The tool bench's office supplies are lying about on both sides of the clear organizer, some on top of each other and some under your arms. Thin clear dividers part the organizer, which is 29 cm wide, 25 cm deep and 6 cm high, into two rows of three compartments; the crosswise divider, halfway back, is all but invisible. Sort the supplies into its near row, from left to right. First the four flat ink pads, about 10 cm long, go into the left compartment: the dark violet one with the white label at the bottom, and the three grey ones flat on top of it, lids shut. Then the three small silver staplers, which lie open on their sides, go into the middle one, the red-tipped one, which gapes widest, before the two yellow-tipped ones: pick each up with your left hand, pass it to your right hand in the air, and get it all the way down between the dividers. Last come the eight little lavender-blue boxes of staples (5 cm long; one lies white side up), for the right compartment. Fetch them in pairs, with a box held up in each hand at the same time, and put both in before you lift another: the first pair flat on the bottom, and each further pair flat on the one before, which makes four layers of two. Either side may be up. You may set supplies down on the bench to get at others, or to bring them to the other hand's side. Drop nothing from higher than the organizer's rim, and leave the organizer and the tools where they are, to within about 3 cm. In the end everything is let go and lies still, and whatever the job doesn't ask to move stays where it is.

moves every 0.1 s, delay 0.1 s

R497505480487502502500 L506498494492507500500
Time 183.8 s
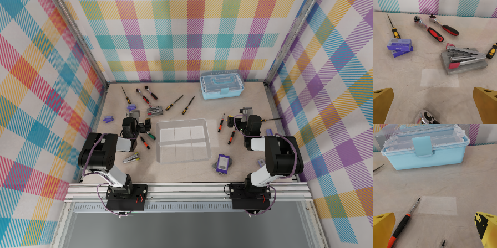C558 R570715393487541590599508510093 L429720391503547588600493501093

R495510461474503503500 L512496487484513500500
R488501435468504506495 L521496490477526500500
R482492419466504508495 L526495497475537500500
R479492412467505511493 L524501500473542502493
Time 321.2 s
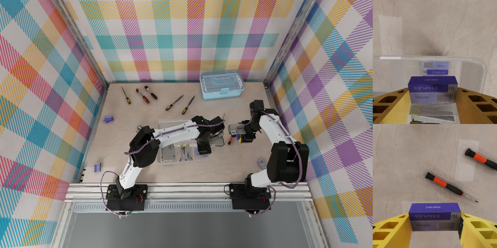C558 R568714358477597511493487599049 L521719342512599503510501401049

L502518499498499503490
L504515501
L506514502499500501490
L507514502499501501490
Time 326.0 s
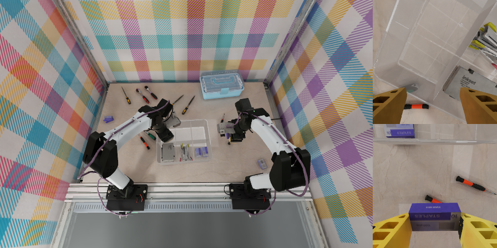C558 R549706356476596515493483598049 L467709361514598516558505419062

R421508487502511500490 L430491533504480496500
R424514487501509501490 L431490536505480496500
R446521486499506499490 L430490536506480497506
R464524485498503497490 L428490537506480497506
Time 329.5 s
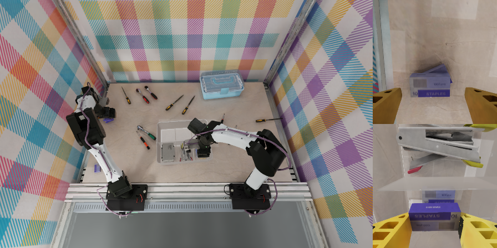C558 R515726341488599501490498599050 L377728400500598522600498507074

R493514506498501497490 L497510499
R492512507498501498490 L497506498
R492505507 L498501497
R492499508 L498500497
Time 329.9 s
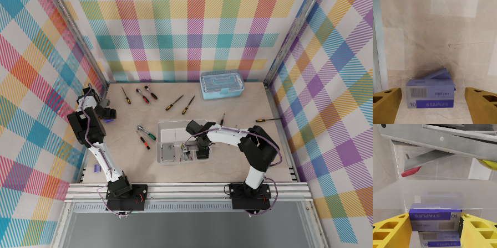C558 R515731341492600498490502600050 L377730400501598520600498507074

R492497507 L498500497
R493497507 L498500497
R493497507 L498500497
R493497507 L498500498
R494497506 L498500498
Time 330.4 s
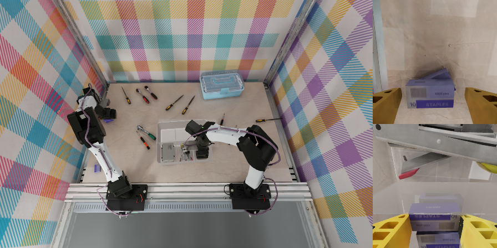C558 R514731342492600498490501600050 L377730400501598520600498507074

R496498504 L499500498
R498498502 L499500498
hold
hold
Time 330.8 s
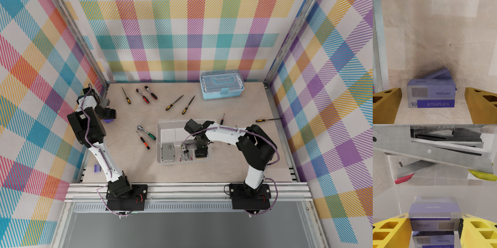C558 R513731343491600499491501600050 L376730400500598520600498507074

hold
hold
R500500500500500500514
R500500500500500500507
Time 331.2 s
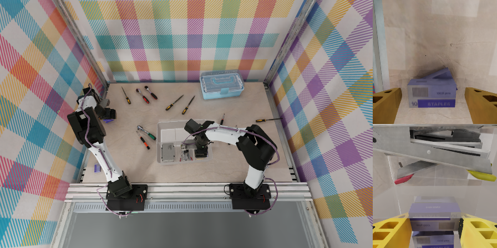C558 R513731343491600499491500600052 L376730400500598520600499508074

hold
hold
hold
hold
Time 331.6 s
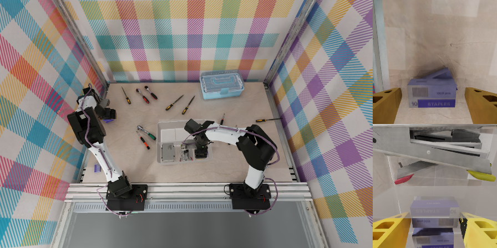C558 R513731343491600499491500600056 L376730400500598520600499508074

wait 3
R504494497501500501500
R508488493
R510470492503501503500
R511453491504503505500
R522443486504515505500 L500499500501500500464
R531442482504527504500 L500499500501500500464
R538458478502539502505 L500500500500500500481
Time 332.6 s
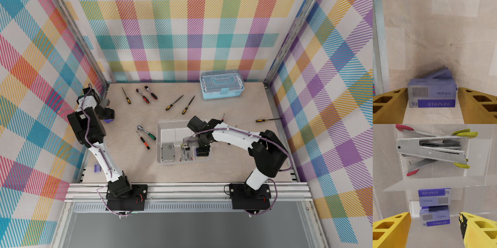C558 R514718342484599506498494600056 L376730400500598520600499508053

R544476475499547500505 L501500499500500500490
R548496471495551498506 L501500499500500500490
R550506469492552497500 L501500499500500500490
R548506471494552498505 L502485496502500501490
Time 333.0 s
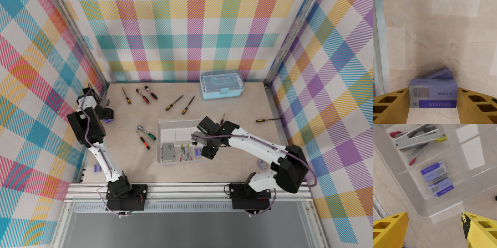C558 R523708337483598514540493591063 L376730400500598520600499508050

R547504473496552499500 L504471493505500502490
R547506475498552500505 L515447490510500503490
R547509476500553500500 L524425490515500505490
R543511478501549500505 L540427481515499504490
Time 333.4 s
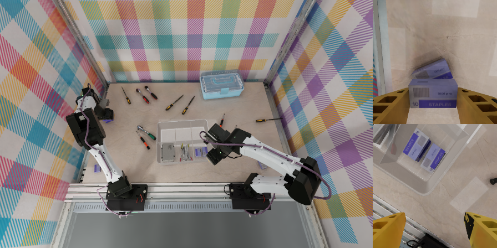C558 R536708329490598518583498556070 L378721396498597524600500509050

R539512481503546501500 L553443471512498502490
R528510487504534501500 L568473459505499499490
R519509492504523501500 L570492456501498497490
R513507496503513500500 L568501451497497496490
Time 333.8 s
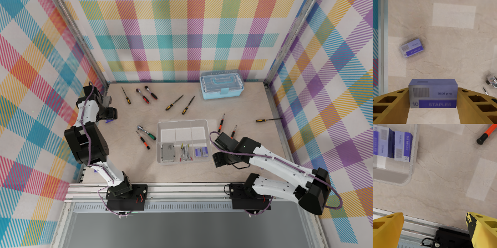C558 R542710325493597523597501523073 L397708383498595531600499508050

R511506497502507498500 L566501447496495496490
R510505498502504498500 L564499446496494496490
R510505497501502497500 L564499444496493496490
R509505497501501497500 L561500445496492497490
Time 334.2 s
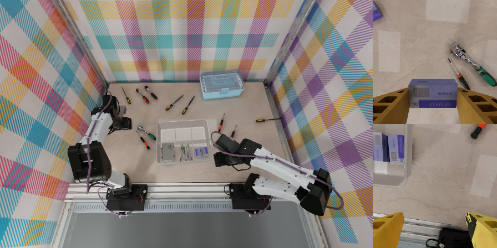C558 R543711325494597524598501517073 L419707367502596528600496509050

R508504498 L559502446496491498490
R505503499 L557502447497490498490
R504502499 L555502448498489498490
R502501499 L554502450499489498490
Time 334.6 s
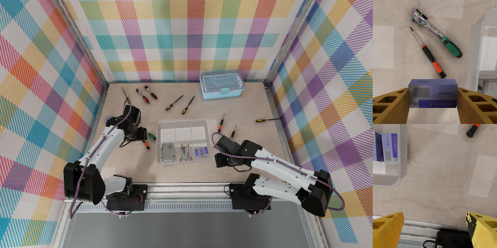C558 R545712325496597525599500517073 L442707352505596527599492509050

L553502452499489498490
L556500456499489497490
L559498459500489497490
L562497460501490496490
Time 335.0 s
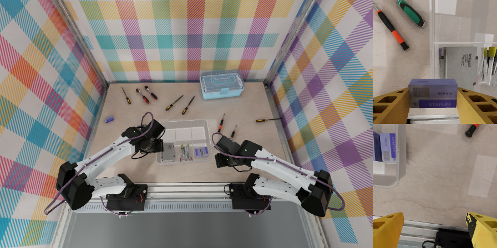C558 R545712325496597526599499517073 L461707337509596525599489508050

L567495462502491494490
L567500466503492492490
L567506470504493491490
L550512479504495494490
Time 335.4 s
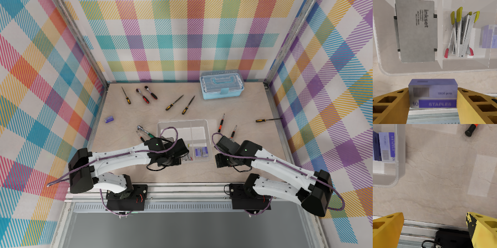C558 R545712324497597525599499517073 L484709321511597523599487508050

L536512486504497496490
L521505496504497496490
L514499501504498496490
L510495503504499496490
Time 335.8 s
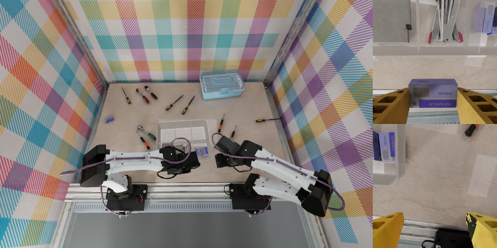C558 R545712324497597525599499517073 L491713316512596524598486511050

L508495503504500497490
L508496503504500498490
L507496502504500498490
L506496502503500498490
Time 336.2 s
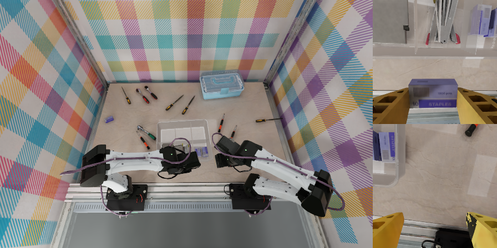C558 R545712324497597525599499517073 L492712317513596525598484511050

L505497501
L503499501
hold
hold
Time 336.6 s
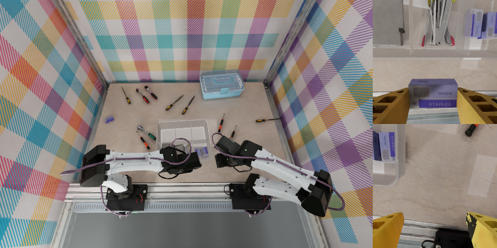C558 R545712324497597525599499517073 L493712317514595527598482511050

hold
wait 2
L498512499498501502490
L497523499497501503490
L496536498495501505490
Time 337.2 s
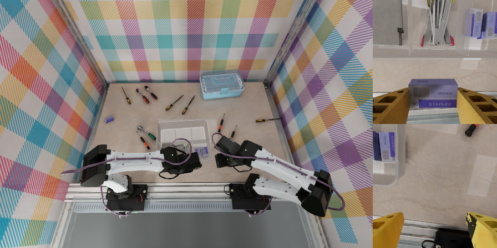C558 R545712324497597525599499517073 L493712317514595527598482511050

L492546497494501507490
L490546495493501510490
L490543493492502510490
L495531496493502508490
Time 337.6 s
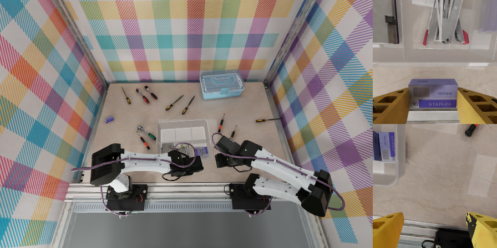C558 R545712324497597525599499517073 L493725317506597525599491511050

L498524497494502507490
L496519498495501507490
L497517499496500507490
L498511499497500504490
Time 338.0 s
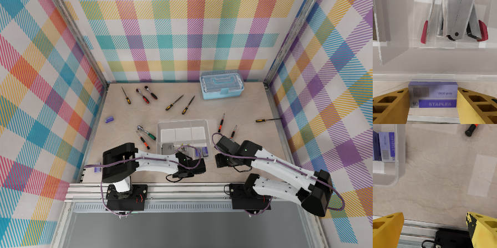C558 R545712324497597525599499517073 L493732317499597523599498511050

L497506499497500503490
L496502499497500502520
L496502499497500501520
L495502499497500502514
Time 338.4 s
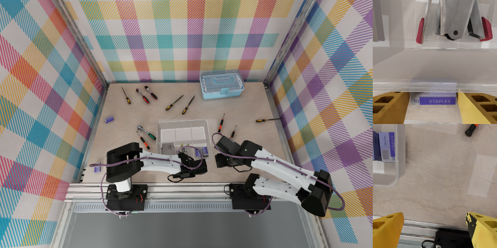C558 R545712324497597525599499517073 L494733317499597523599499511068

L494503499497500502500
L494502499497500502500
L494502498497501502500
L493503496496502503500
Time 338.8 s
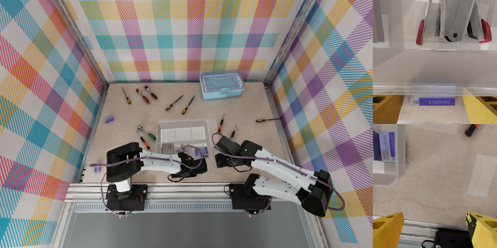C558 R545712324497597525599499517073 L494733317499598522599499511068

L491503495495502503500
L485486495497502503500
L479469495499501503500
L473444500502502498500
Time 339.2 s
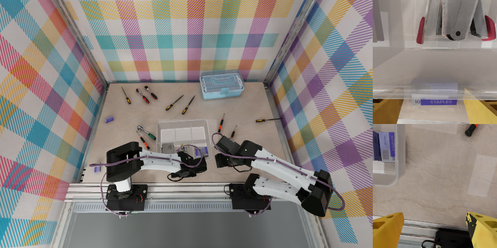C558 R545712324497597525599499517073 L493733317498598519599500510068

L471425507503503493500
R500500501500502501500 L459432516501502492500
R500500501500503501500 L446449522498502494500
R481491501501506504500 L435475527495502499500
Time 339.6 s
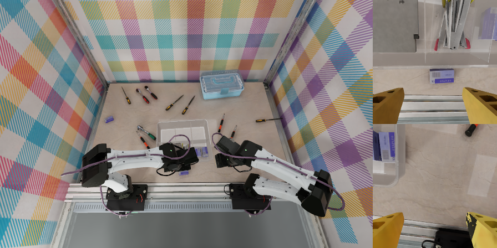C558 R545712324497597525599499517073 L484710323511597522598487512068

R462483502502508507500 L431492529494503502500
R428480501503509513500 L431502530494504504500
R404480502504511518500 L434503532495504503500
R395487498504511519500 L438500536496504501500
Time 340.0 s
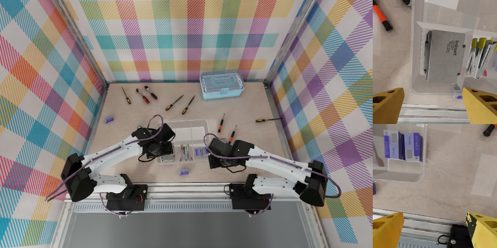C558 R529709321493597523598503518073 L461707338508598519597488521068

R391489498505511520500 L441498541497504500500
R400499498505511518500 L441497542497504500500
R409511497504510516500 L443496545498503500500
R442521498503508509500 L442495545498502500500
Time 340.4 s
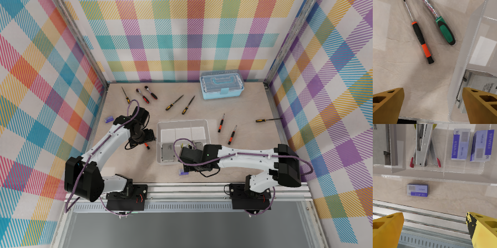C558 R503710317484596524598513515073 L441708352505599516595491530068

R467523499503506503500 L441496543498501500500
R482511504503505503500 L440496542497501500505
R487503507504504503500 L440497541496500500505
R488498508504504504500 L440497540495499500500
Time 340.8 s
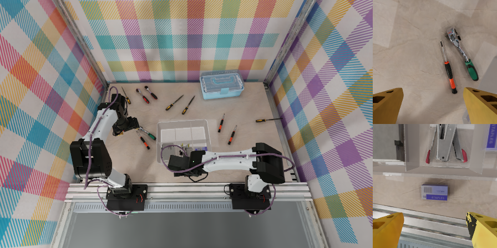C558 R494718315484596524598513513073 L419708368502599513593493537072

R490498507504504504500 L440497538494498501500
R490498507503503503500 L437498538494497502500
R490498507503503503500 L435499538494497503500
R492498506503502502500 L439509539496496503500
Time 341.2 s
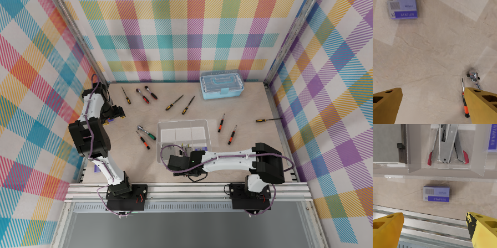C558 R493718316483595525598514512073 L397708385500600510590495544073

R493497504502502502500 L444519539497496503500
R495497503 L461524529498496502500
R497498501 L474524522499497502500
L488514509
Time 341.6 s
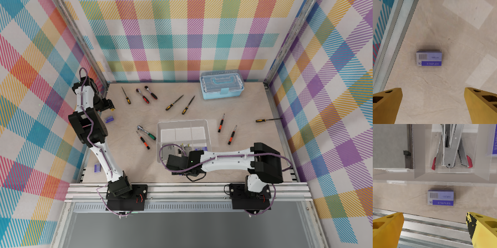C558 R491717317482594527598516510073 L379715399499600509587497550073

L493503506
L495498504
L495497504501500503500
L495498504
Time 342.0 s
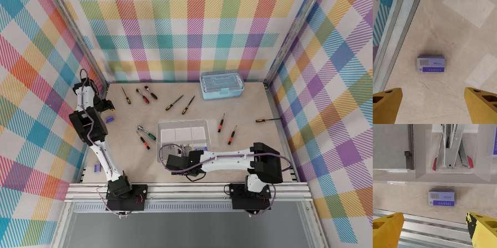C558 R491717317482594527598516510073 L378717400499600509587497550073

L495499503
L496500502
L498502501
L499502501
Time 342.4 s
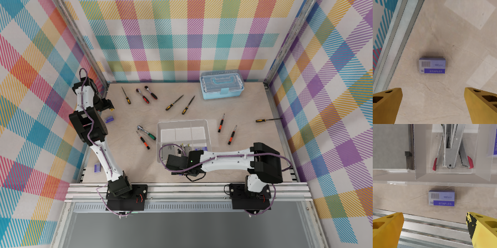C558 R491717317482594527598516510073 L377716401497600509587498550073

L499502501
hold
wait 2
R500510499498498498500 L501508501499501499500
R500518498497496495500 L500517502498502498500
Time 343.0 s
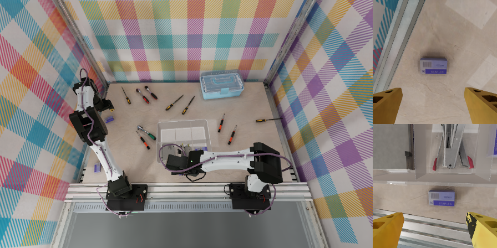C558 R491717317482594527598516510073 L377716400497600508587499550073

R500530498495496492500 L499529502495502497500
R499537498494496491500 L499536503494503497500
R498534498494497492500 L499534502495502497500
R497528498495498494500 L499528501496501498500
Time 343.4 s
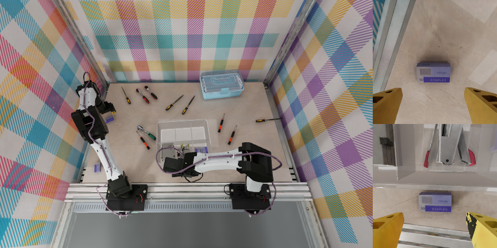C558 R492727316492597525599505512073 L377726400499600502588500548073

R497521499497499495500 L499520502497500498500
R497518500498500496500 L499517502
R498512500 L499511501
R499506500 L500505499
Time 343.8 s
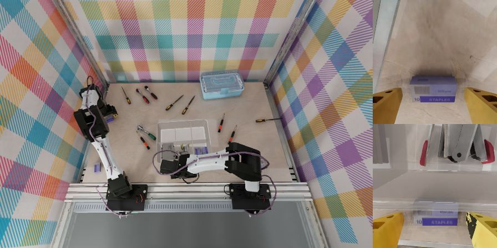C558 R491735316499597523599498512073 L377734401501600499588500548073

R500502501 L501502499
L501502498
L501502498
L501502497
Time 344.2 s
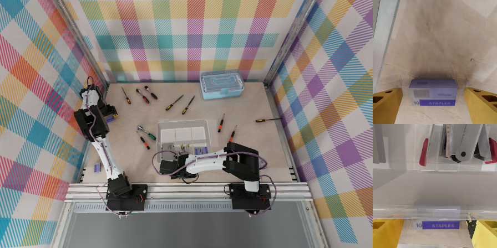C558 R491735316499597523599499512073 L376734402501600499588500548073

L501502497
L501502497
L501502498
hold
hold
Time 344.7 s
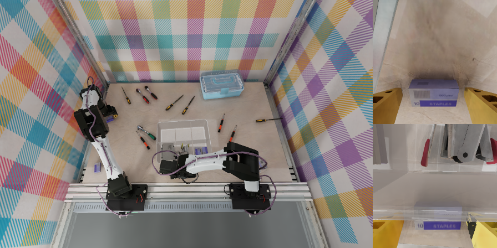C558 R491735316498597523599499512073 L376734401501600499588500548073

R501501499
R502501499
hold
hold
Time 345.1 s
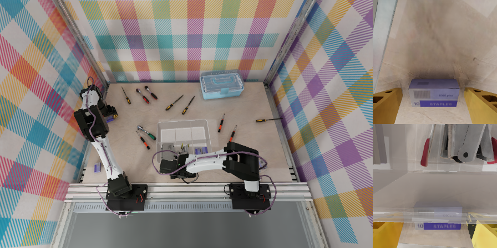C558 R491735316498597522599499512073 L376734401501600498588500548073

R501501500500499499465 L500499500499500500466
R501501500500499499465 L500500500499500500465
R501501500500500499482 L500499500499500500482
R501501500500500499490 L500499500499500500490
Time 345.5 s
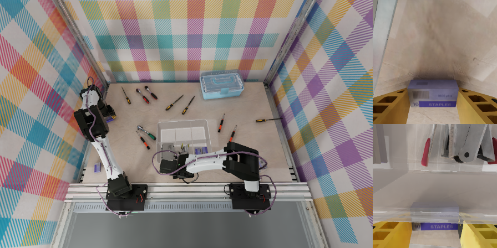C558 R491735316498598522599499512049 L376734401501600498588500548050

R501501500500500500490 L500499500500500500490
R501500500500500500490 L501499500500500499490
hold
hold
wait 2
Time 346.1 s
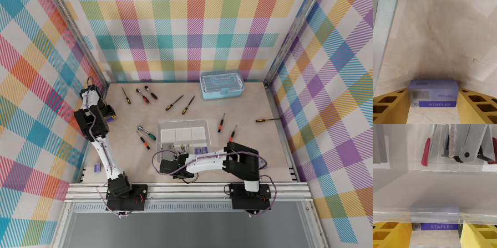C558 R491735316498598522599499512049 L376734401501600499588500548050

R506494499501500500490 L502483495501501501490
R512487498502500501490 L504468493503502502490
R513470498503499502490 L515443495509509503490
R513453498504498503490 L525419497516517504490
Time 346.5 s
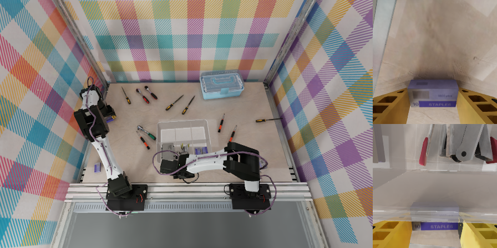C558 R493734316498598522599499512049 L377733400501600498589500547050

R508433501504491507490 L543414494519528504490
R507420504503483509490 L558422492519537502490
R511433511503469505490 L571451487514544501490
R515451515502457501490 L573475486510547500490
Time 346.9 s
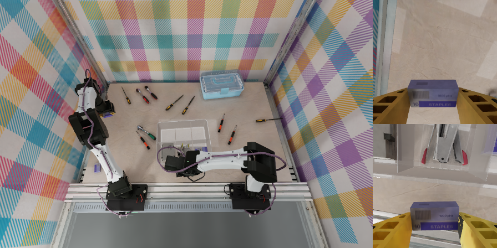C558 R494719316489597523597506522049 L387711395499599510597498525050

R520474519503452496490 L571490482507547500490
R520486519503449493490 L568491483508547500490
R516490519506448495490 L567488484510546500490
R513490519508447497490 L567486484511546499490
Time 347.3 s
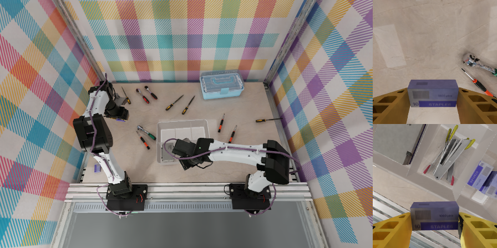C558 R500711326483597519578501563049 L411710384507600507596495474050

R511491519509447500490 L568487483511546499490
R509490519510446502490 L568489481510546498490
R507493520510446505490 L568491479508546498490
R505494521510446507490 L567491477508546497490
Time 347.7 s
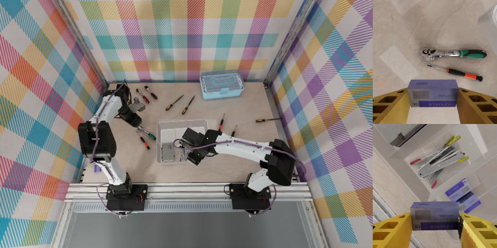C558 R508712333481597515541494591049 L431708376510599505574496433050

R504498521509450508490 L567492478508545496490
R503501521508454509490 L568493479509545495490
R500499518506466509490 L565500483509542495490
R498497516505477508490 L561508486509539495490
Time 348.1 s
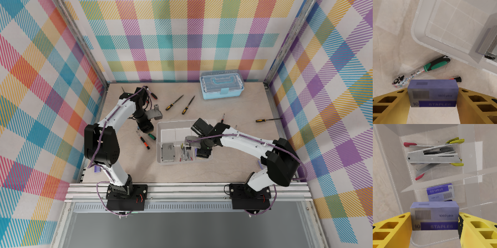C558 R515715341474596509503491600049 L450709368513599502537497407050

R493495509504486507490 L545509491508529496490
R491496504502491506490 L532508496507520497490
R490496501501494505490 L518505500506511497490
R491496500500496505490 L511505500504506497490
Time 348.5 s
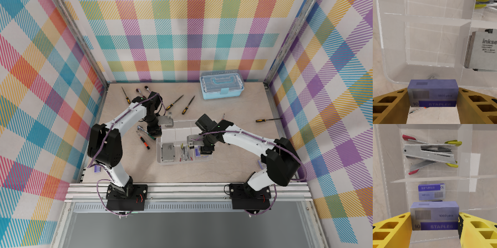C558 R515714343471595509493489599049 L460711366515599502514500401050

R491496501500498505490 L508504500503504497490
R491496501500499505490 L508503500503503497490
R492496501501499504490 L508503499502503497490
R494497501501499503490 L508503499502502497490
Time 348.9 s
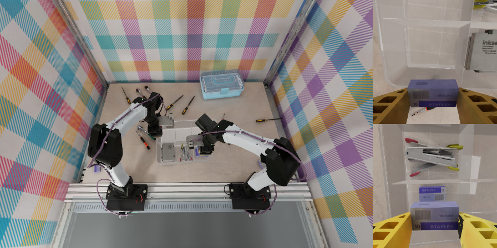C558 R514714343469595508492489599049 L460711366515599503512501401050

R496497501 L507501499502502497490
R498498500 L506499500502502498490
L505497500
L503496500
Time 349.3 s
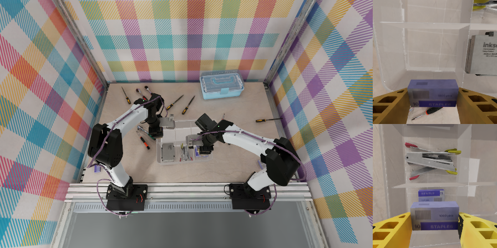C558 R513714343467594508491488599049 L462713366516599504510502401050

L501497500
L499497499
L499497499
L499497500
L499497500
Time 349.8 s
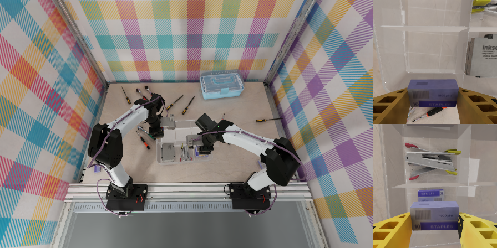C558 R513714343467594508491488599049 L462713365517599504510502401050

L499497500
hold
hold
hold
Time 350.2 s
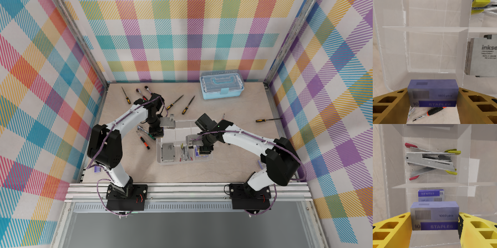C558 R513714343467594508491488599049 L462712365517598505510503401050

hold
R498505501499501498490
R496510502498502496490
R495516505497503494490
R495521507497503492490
R496522506497503492490
R499522505497503492490
